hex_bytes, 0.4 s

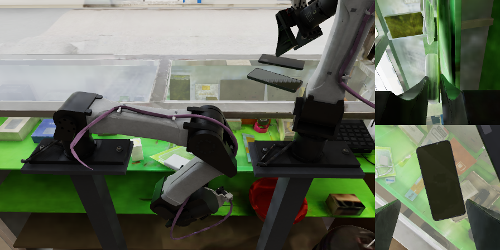R 295 296 742, -45 72 54, 78 3 62, 87. L -13 629 565, 24 14 96, -9 99 -12, 14. Camera 661, -1 62 78, 100 1 0

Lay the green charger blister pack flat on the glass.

80080080080080080000081377B7D57E47F47FAFFF
